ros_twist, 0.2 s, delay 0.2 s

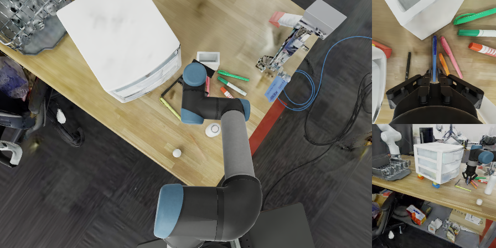R 677 -78 23, 0 0 -100, -70 -71 0, 16. Camera 459 7 1217, 8 -2 -100, -24 -97 0

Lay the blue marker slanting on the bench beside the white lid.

twist: {linear: {x: -0.008, y: 0.007, z: 0.037}, angular: {x: 0.00, y: 0.00, z: 0.00}}
gripper: {position: 0.000}
